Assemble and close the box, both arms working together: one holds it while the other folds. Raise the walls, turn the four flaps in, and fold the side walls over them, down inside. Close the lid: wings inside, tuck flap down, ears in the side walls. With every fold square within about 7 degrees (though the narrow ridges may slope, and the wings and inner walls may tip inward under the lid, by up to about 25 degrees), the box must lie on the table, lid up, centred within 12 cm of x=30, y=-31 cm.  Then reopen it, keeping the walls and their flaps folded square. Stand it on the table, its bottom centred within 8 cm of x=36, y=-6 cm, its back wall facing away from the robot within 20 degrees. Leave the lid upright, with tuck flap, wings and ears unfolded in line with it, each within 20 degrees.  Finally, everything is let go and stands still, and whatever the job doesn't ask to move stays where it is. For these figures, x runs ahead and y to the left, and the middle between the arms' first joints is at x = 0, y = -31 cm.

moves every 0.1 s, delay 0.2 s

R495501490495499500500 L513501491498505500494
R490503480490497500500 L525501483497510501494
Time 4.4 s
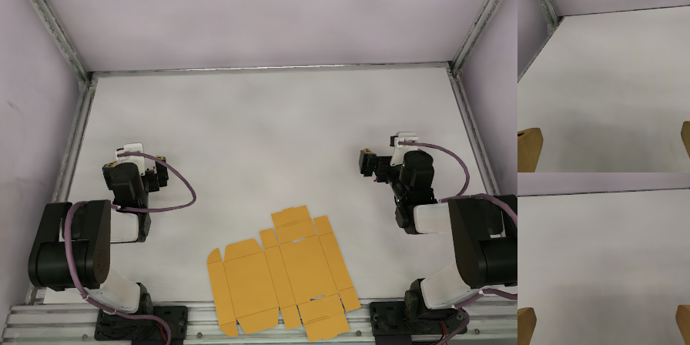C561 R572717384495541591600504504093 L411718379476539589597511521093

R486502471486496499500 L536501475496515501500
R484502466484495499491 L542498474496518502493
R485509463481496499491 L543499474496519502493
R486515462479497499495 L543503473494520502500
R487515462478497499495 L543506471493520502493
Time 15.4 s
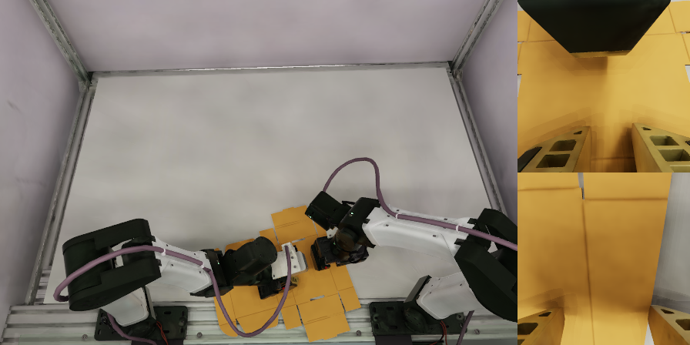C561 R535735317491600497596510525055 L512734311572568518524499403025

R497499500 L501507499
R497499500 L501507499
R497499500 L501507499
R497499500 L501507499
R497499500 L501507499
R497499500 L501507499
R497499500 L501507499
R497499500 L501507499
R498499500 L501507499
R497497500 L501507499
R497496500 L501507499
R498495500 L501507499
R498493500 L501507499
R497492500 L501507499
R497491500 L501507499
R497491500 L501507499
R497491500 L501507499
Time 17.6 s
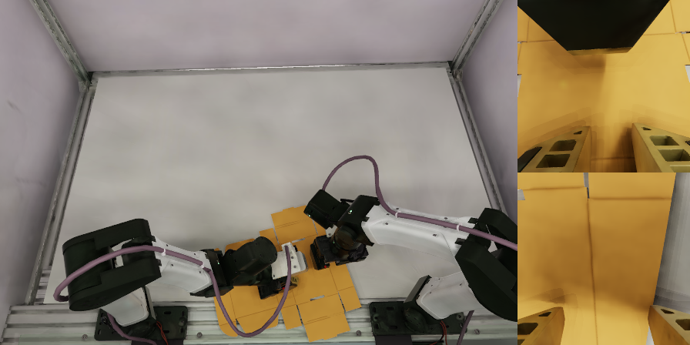C561 R535734317491600496596510525055 L512734311572568518524499403025

R497495500 L501507499
R497496500 L501507499
R498498500 L501507499
R498499501 L501507499
L501507499
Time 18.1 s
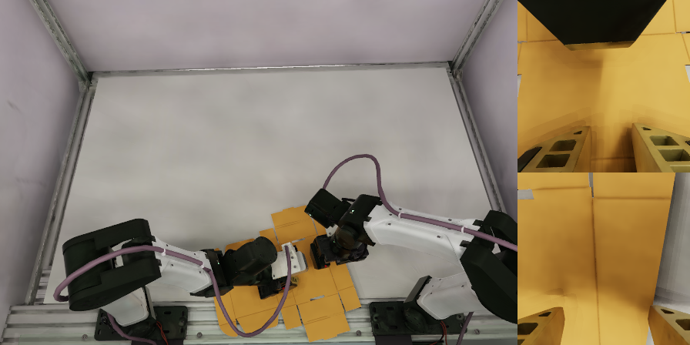C561 R534732317490599496596511525055 L512734311572568518524499403025

L501507499
L501507499
L501507499
L501507499
L501507499
R506499502499500505494 L501507499
R514498504498500510494 L501507499
R514498503496499517493 L501507499
R515503501496498520500 L501507499
R520510495494496517495 L501507499
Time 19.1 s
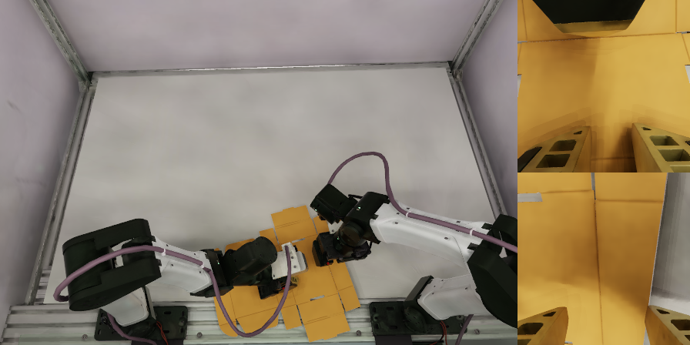C561 R534730318480598495595520523049 L512734311572568518524499403025

R521513492493496516500 L501507499
R519512491493496517500 L501507499
R518511490494495518500 L501507499
R517511488493495519495 L501507499
R515512486492495519495 L501507499
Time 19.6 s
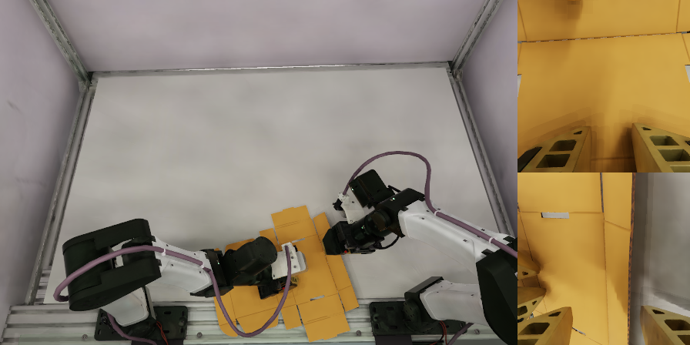C561 R535728321452587490585549519044 L512734311572568518524499403025

R512517482492495512495 L501507499
R508518479493495505500 L501507499
R500517477495496499500 L501507499
R494517477494498496500 L501507499
R496517477493499494500 L501507499
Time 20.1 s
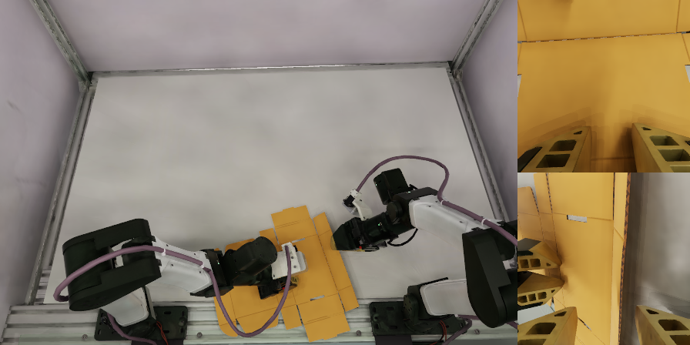C561 R536728323430570487567571521038 L512734311572568518524499403025

R502514482493502493500 L501507499
R508512487494504492500 L501507499
R510511486494503492500 L501507499
R510512485494502491500 L501507499
R509513485494502491500 L501507499
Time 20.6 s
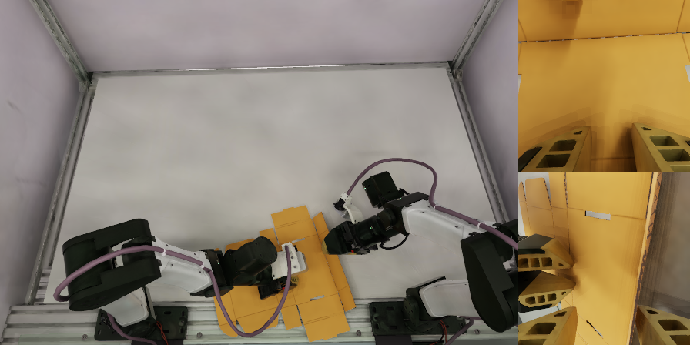C561 R531727321429568484565573523038 L512734311572568518524499403025

R509514485495502486494 L501507499
R509515487497503481494 L501507499
R511516489499504475494 L501507499
R514517494501505472500 L501507499
R517518499502507470500 L501507499
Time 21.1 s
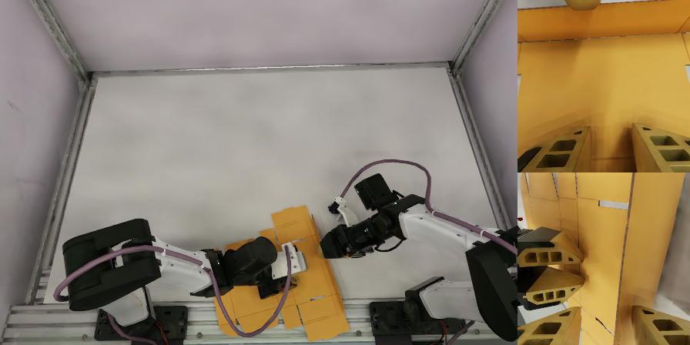C561 R528726317431570482566571524032 L512734311572568518524499403025

R520520500502508468500 L501507499
R523521499503508467495 L501507499
R525521498503508466495 L501507499
R528522499503508464494 L501507499
R531523500504509463500 L501507499
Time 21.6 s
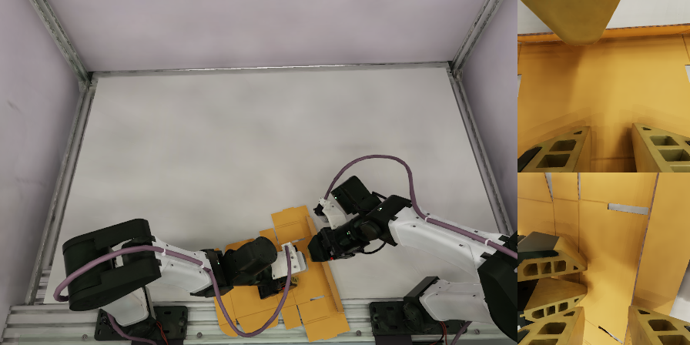C561 R524725317443581486576558529028 L512734311572568518524499403025

R533524501504509461495 L501507499
R536524501505509460500 L501507499
R537522502505508462500 L501507499
R539521504506507464500 L501507499
R540519504506507465495 L501507499
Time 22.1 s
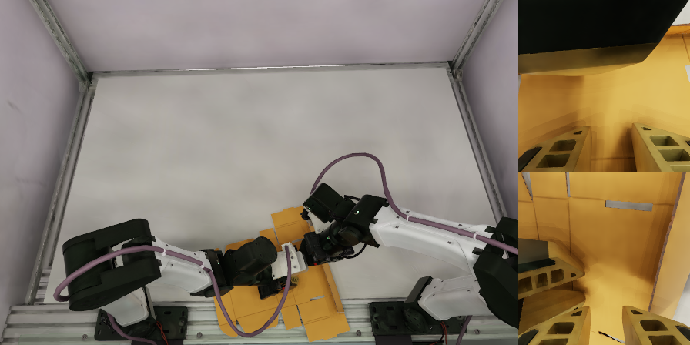C561 R521726315463592491587538530020 L512734311572568518524499403025

R540518504507506465495 L501507499
R541515504506505470492 L501507499
R540513505505503476495 L501507499
R536514504504502481500 L501507499
R534514504504501482500 L501507499
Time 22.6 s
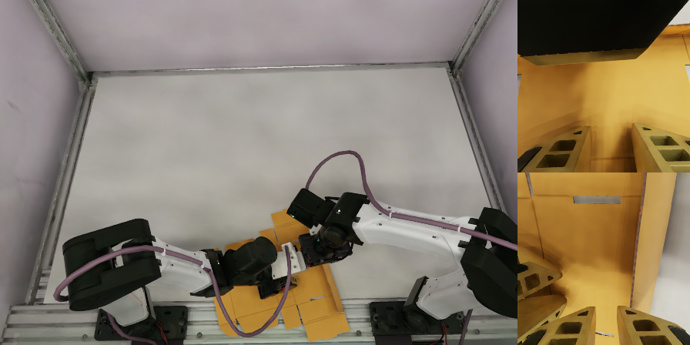C561 R523726315484599495595517527013 L512734311572568518524499403025

R533514504504501482490 L501507499
R533514504504501482490 L501507499
R533514504504501482500 L501507499
R533514504504501482500 L501507499
R532512503503501483500 L501507499
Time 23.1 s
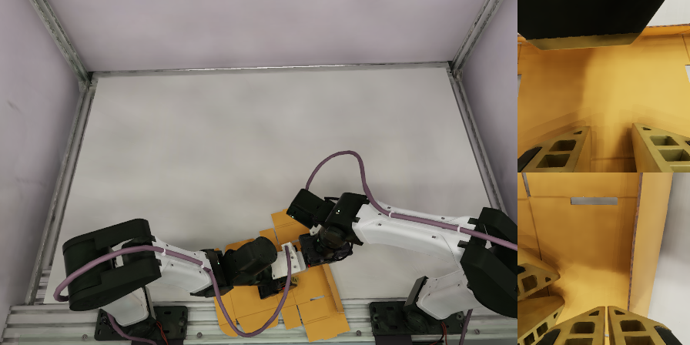C561 R524726316485599496595515526000 L512734311572568518524499403025

R529509503503501486500 L501507499
R524507502503501489500 L501507499
R523506502503501489500 L501507499
R522506501503501489500 L501507499
R522506501502501490500 L500507499
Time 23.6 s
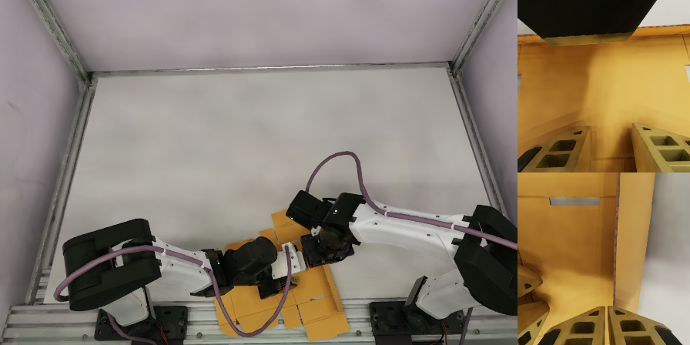C561 R526728316491600497596510526000 L512734311572567518524499403025

R522506501502501490500 L500507499
R522506501502501490500 L500507499
R522506501502501490500 L500507499
R521506501502501490500 L500507499
R522506501502501490500 L500507499
R522506501502501490500 L500507499
R522506501502501490500 L500507499
R522506501502501490500 L500507499
R522506501502501490500 L500507499
R500500500500500500500 L500507499
L500507499
L500507499
L500507499
R505494499500502499514 L500507499
R509488498500503498509 L500507499
R512488498499503499530 L500507499
R515491499499502499522 L500507499
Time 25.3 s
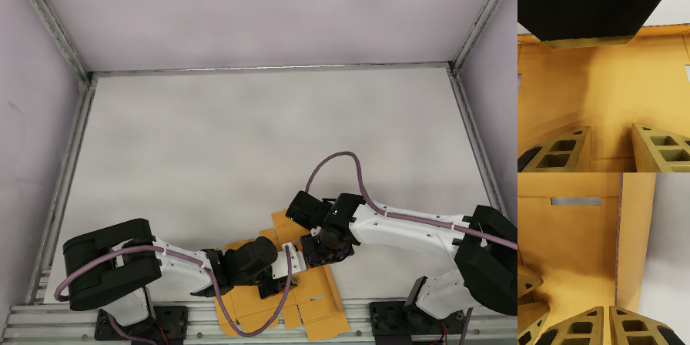C561 R526728316491600498596509527002 L512734311572567518524499403025

R513494499499502499515 L500507499
R505496503 L500507499
R497500506504500502500 L500507499
R494506507505500500500 L500507499
R493511507505500499500 L500507499
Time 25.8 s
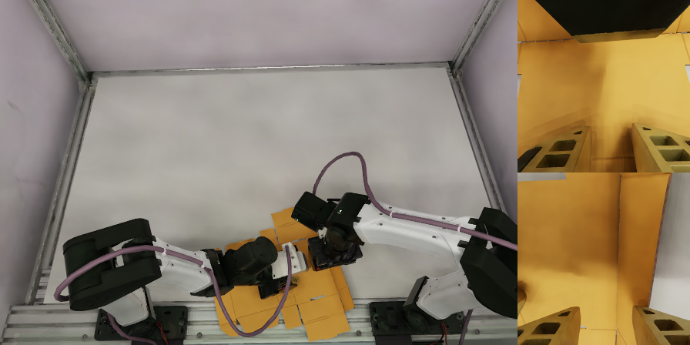C561 R531728314496600494597505524033 L512734311572567518524499403025

R491514509505500500500 L500507499
R488510510505500503500 L500507499
R488504512506501506500 L500507499
R488500513506501508500 L500507499
R489497513506501507493 L500507499
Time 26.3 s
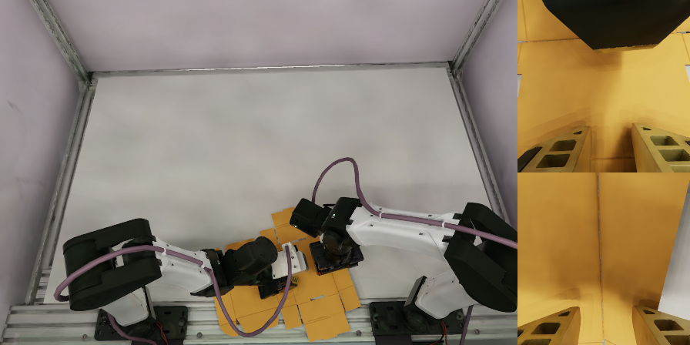C561 R534732313505600494597497525033 L512734311572567518524499403025

R490493513506501506493 L500507499
R489490514506500505490 L500507499
R490488514506500505494 L500507499
R491486514506500505491 L500507499
R491485513505500506493 L500507499
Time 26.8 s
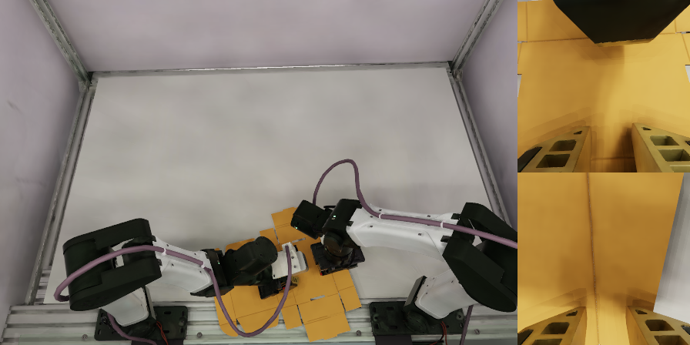C561 R535733313506600495597496525023 L512734311572567518524499403025

R489485513505500506491 L500507499
R487485512505500507494 L500507499
R486485512505500507500 L500507499
R486486513505500507500 L500507499
R485486513505500508500 L500507499
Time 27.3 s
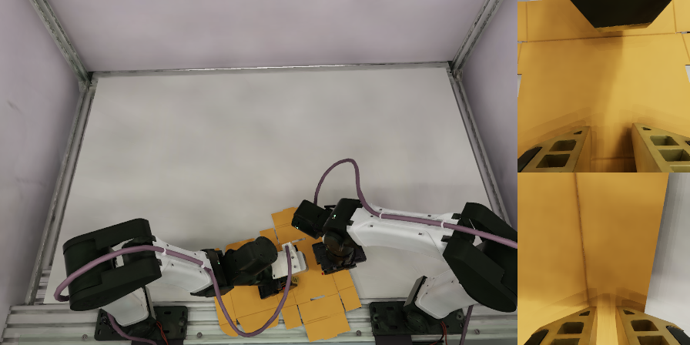C561 R537733313508600495597494525011 L512734311572567518524499403025

R485486513505500508500 L500507499
R487488511505500507500 L500507499
R492493507503500505500 L500507499
R496498504 L500507499
R497500502 L500507499
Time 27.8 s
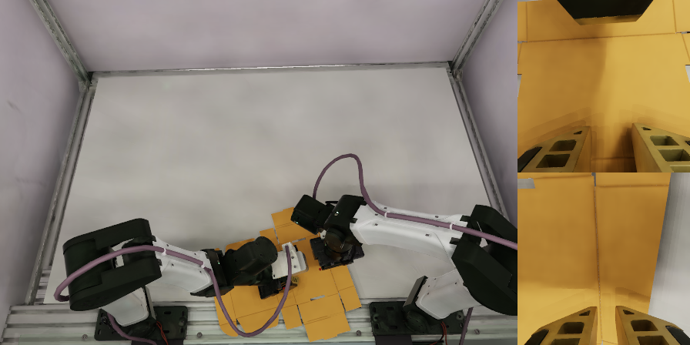C561 R534730316503600499597498525010 L512734311572567518524499403025

R497500502 L500507499
R497500501 L500507499
R497500501 L500507499
R497500501 L500507499
R497500501 L500507499
R497500501 L500507499
R497500501 L500507499
R498500500 L500507499
L500507499
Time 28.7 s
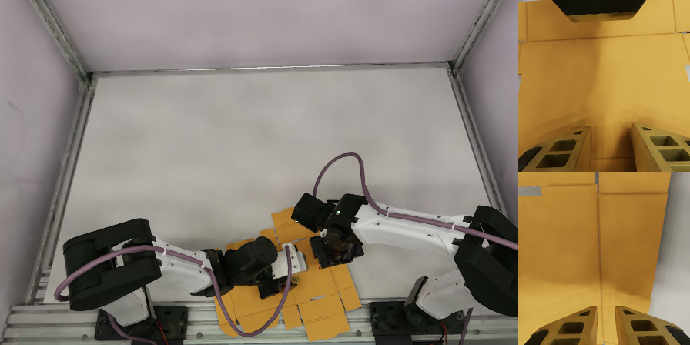C561 R534730316502600499597499525010 L512734311572567518524499403025

L500507499
L500507499
R506499502498500507508 L500507499
R512497504496500515508 L500507499
R516497503494500522512 L500507499
R517500497492497524508 L500507499
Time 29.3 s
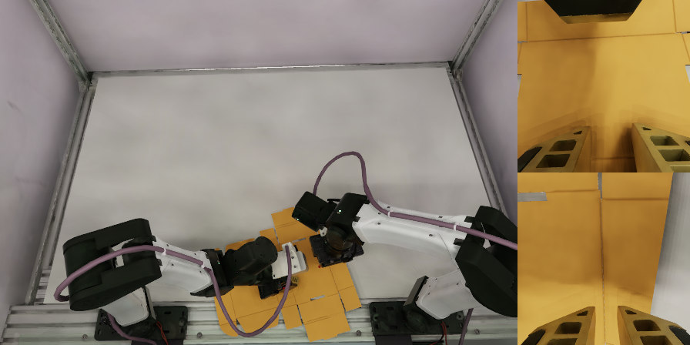C561 R534729318498600500597502524015 L512734311572567518524499403025

R511503493491494525511 L500507499
R507503492491493527508 L500507499
R501505491492493529506 L500507499
R497505490493492530500 L500507499
R493506489493492531500 L500507499
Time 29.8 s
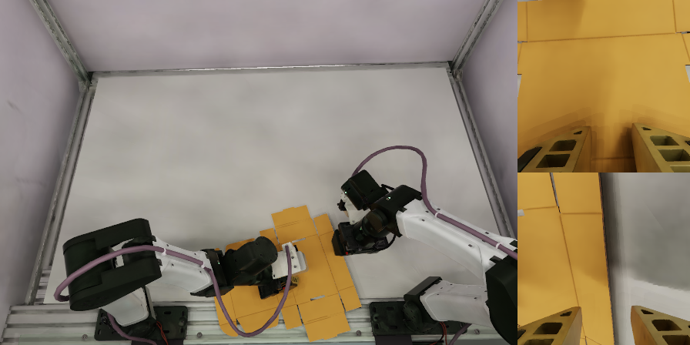C561 R542728321471596494594530517032 L512734311572567518524499403025

R492505490494492532500 L500507499
R491507490494493528500 L500507499
R490508489494494525500 L500507499
R487505489496494518500 L500507499
R487503489497496513500 L500507499
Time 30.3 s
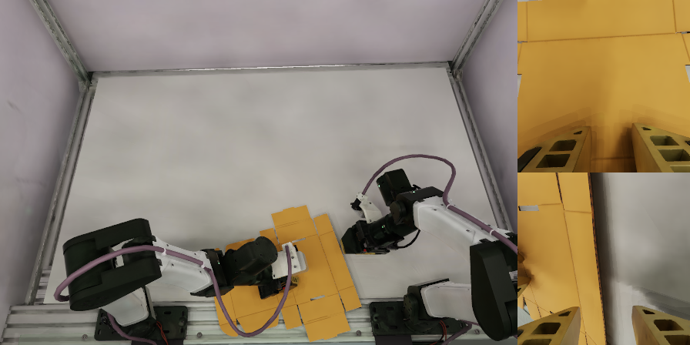C561 R544730322444582488580557516033 L512734311572567518524499403025

R486502488498497509500 L500507499
R486502487497498507500 L500507499
R487502487496499506500 L500507499
R487501488495500505500 L500507499
R487500488495501505500 L500507499
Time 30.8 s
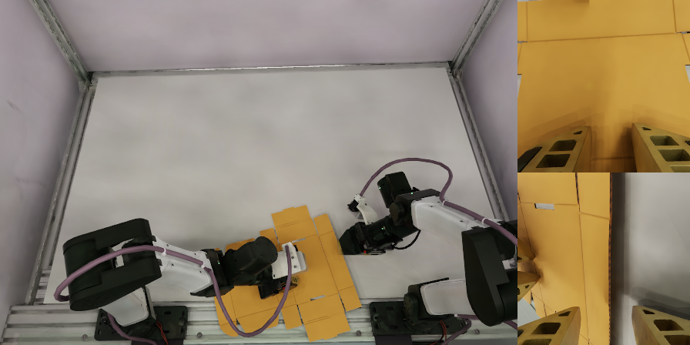C561 R541731321437577486574564521033 L512734311572567518524499403025

R489500488495501505500 L500507499
R492500489495501504500 L500507499
R494500490495501504500 L500507499
R495500490496500504500 L500507499
R495500489496500504500 L500507499
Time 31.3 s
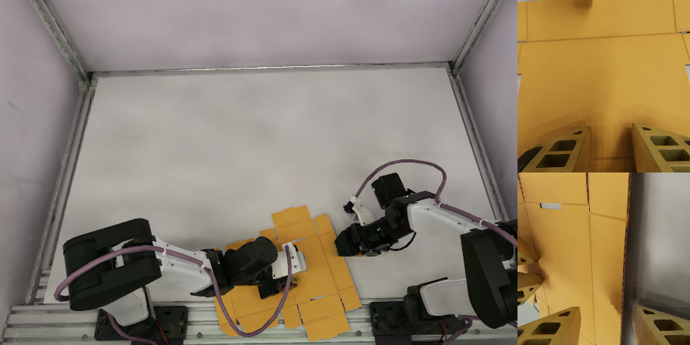C561 R539732321437576486574565520033 L512734311572567518524499403025

R495500489496500504500 L500507499
R496499491496500504500 L500507499
R497499494497500503500 L500507499
R498499497 L500507499
R500500498 L500507499
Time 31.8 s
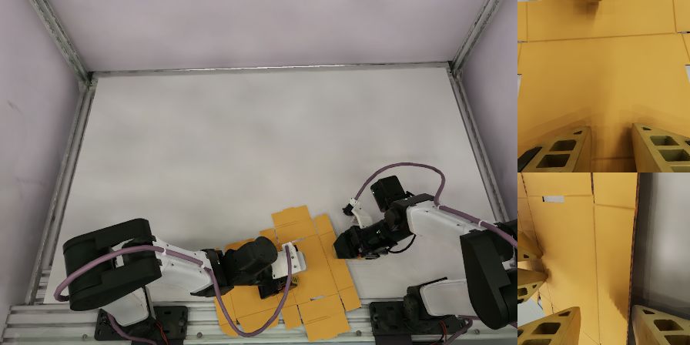C561 R538732319435574484572567518033 L512734311572567518524499403025

L500507499
L500507499
L500507499
L500507499
L500507499
L500507499
L500507499
L500507499
L500507499
R498500498 L500507499
R496500497499499501500 L500507499
R494498497 L500507499
R493496497 L500507499
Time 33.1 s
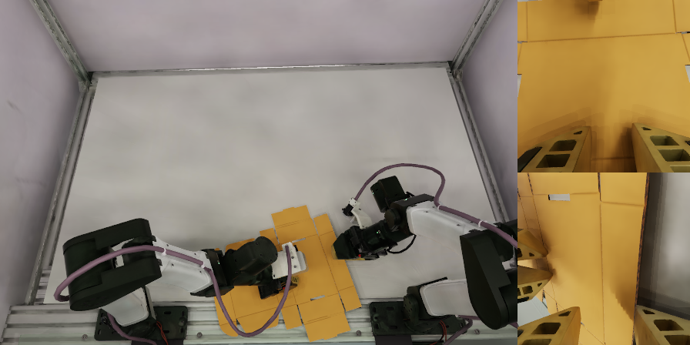C561 R537731318434573483571569518033 L512734311572567518524499403025

R491495498501501495500 L500507499
R490494499503501489500 L500507499
R490494502506501482500 L500507499
R493496507508503477500 L500507499
R496497511509505473493 L500507499
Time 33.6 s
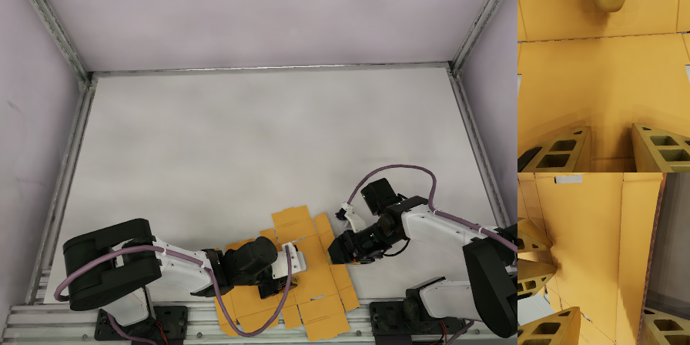C561 R534730315438575479573566520033 L512734311572567518524499403025

R500498512510507471493 L500507499
R503498512510508471492 L500507499
R505500512511508470495 L500507499
R508502512510508469492 L500507499
R511503511510507468494 L500507499
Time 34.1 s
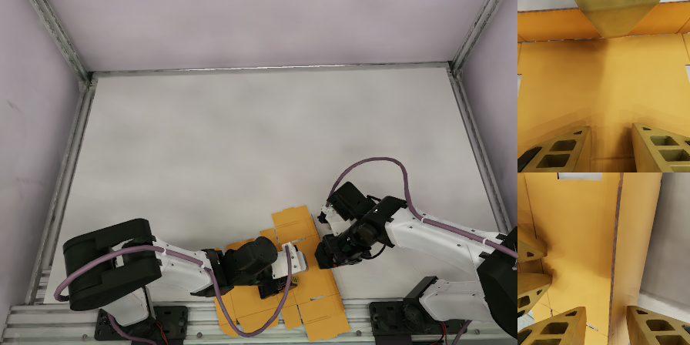C561 R529729314461591486587541528024 L512734311572567518524499403025

R515501512510507470491 L500507499
R517500513511506472493 L500507499
R517499512509506480500 L500507499
R514498511508505486500 L500507499
R512497510506504491500 L500507499
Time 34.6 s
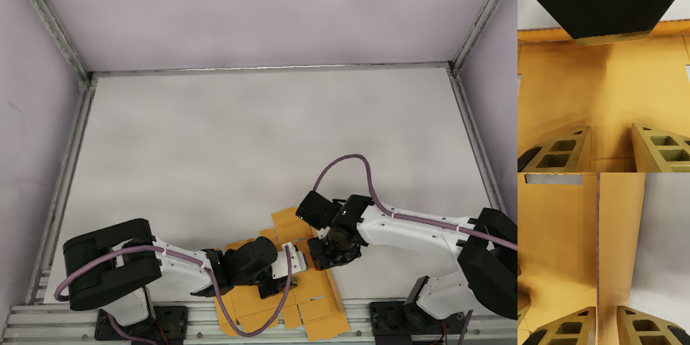C561 R530731314490599493595512528012 L512734311572567518524499403025

R509497508505503493500 L500507499
R506496508505502494500 L500507499
R505496508505502495500 L500507499
R504497507504502496500 L500507499
R503499504503501497500 L500507499
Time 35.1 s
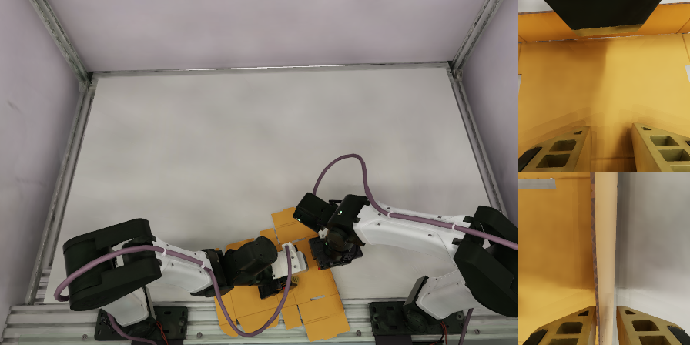C561 R532730316497600496597504526012 L512734311572567518524499403025

R503500502 L500507499
L500507499
L500507499
L500507499
L500507499
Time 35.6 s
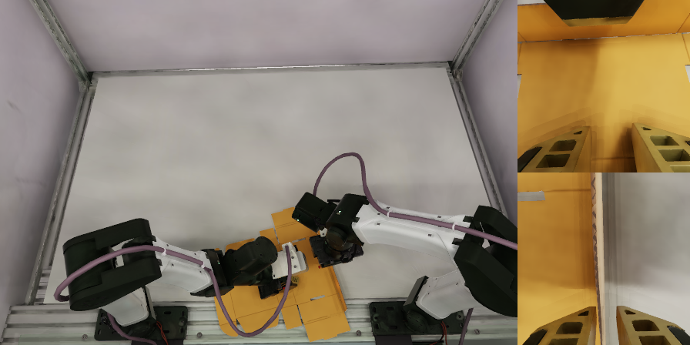C561 R533730317500600500597500525012 L512734311572567518524499403025

L500507499
R496500499 L500507499
R493499499 L500507499
R494499499499500501489 L500507499
R496500499499500501489 L500507499
L500507499
R498500499 L500507499
R498500498 L500507499
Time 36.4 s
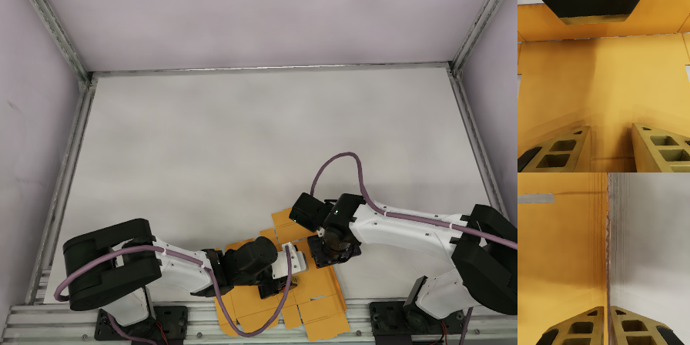C561 R532730317500600500597500525001 L512734311572567518524499403025

R498500498 L500507499
R498500498 L500507499
R498500499 L500507499
R498500499 L500507499
L500507499
L500507499
L500507499
L500507499
L500507499
L500507499
L500507499
L500507499
L500507499
L500507499
L490497496
L479486494
L472480492
R500495501 L477467492
R501489502 L489454494501501496500
R502484502502498499500 L498441497503501492500
R505486501502498498500 L511443501505501488500
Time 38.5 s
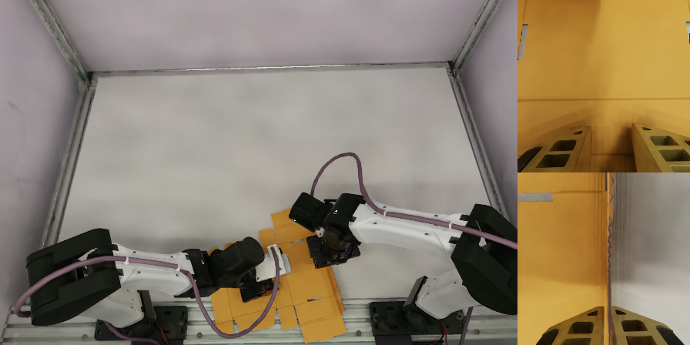C561 R531729316498600498597502524001 L499734308562577515526498404025

R504481504502505497500 L518449519505501487500
R502475508502512497500 L522456535505500488500
R498468513502518497500 L523456546505500487500
R498468514501521496500 L527456545505504486500
R502472512499523495500 L528456544506506486506
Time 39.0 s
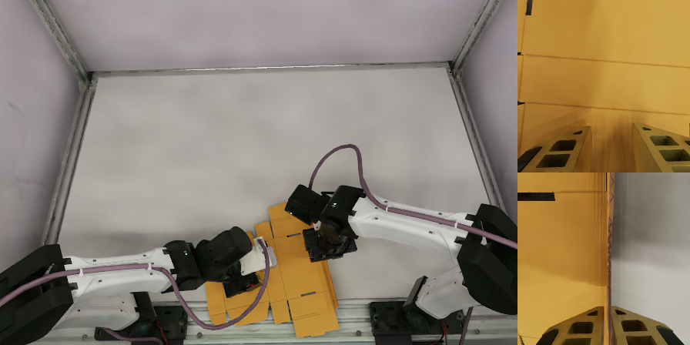C561 R527723319496600499598504518001 L490729312554583516532497405025

R505475511498524493500 L528457545507507487506
R505484511498524493500 L528457547508507487506
R504492512499525493500 L527458550508507487500
R503500512499525494500 L525460551509507488500
R502502513499526494500 L524461553509507489500
